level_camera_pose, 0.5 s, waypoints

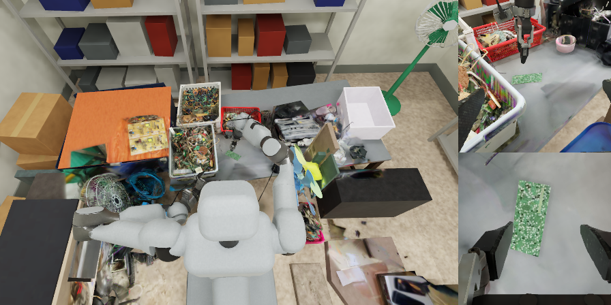R 20 1323 822, -14 99 8, 35 -3 94, 64. L -97 1176 543, 49 35 80, 85 0 -52, 99. Camera 1408, -1 86 51, 100 1 0
R505831455486599508535497594064 L476794386549535580585500448099

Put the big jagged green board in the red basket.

R506831451486599501527503596064 L476794386549535580585500448100
